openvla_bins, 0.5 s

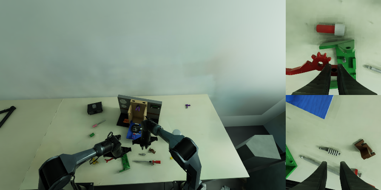R 8 347 838, -8 83 56, 97 -6 23, 18. L -151 387 803, 0 65 76, 98 -15 13, 11. Camera 936, 1 -66 -75

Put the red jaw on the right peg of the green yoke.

143 127 130 120 163 159 49 163 147 123 130 111 107 0
